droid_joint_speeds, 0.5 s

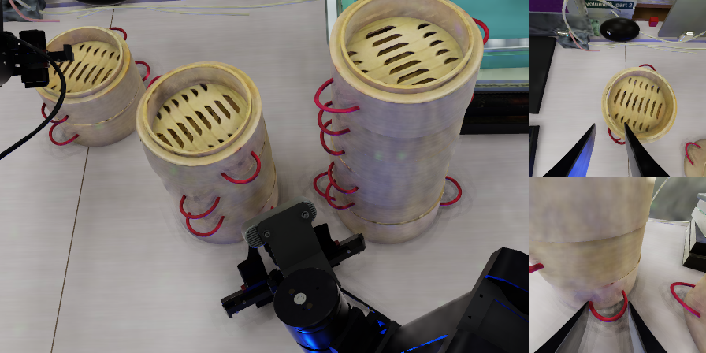R joints 58 124 49 55 29 9, 337 70 24, 85 43 -29, 45 -89 1, 41. L joints 8 111 94 -36 4 4, 505 362 142, 61 2 -80, 4 -100 1, 35. Camera 1 0 725, 50 10 -86, 3 -100 -9

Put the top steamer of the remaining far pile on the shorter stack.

[0.00, 0.00, 0.00, 0.00, 0.00, 0.00, 0.65, 0.05, 0.06, 0.00, 0.09, 0.04, 0.03, 0.58]
